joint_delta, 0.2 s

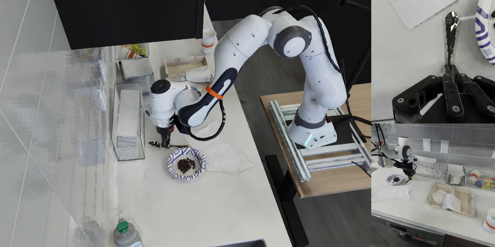R joints -7 29 12 -107 -8 135 18, 633 46 189, -2 0 -100, 16 99 0, 7. Camera 651 839 1284, -8 -63 -77, -99 12 0

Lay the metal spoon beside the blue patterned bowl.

R497431507467516468494493
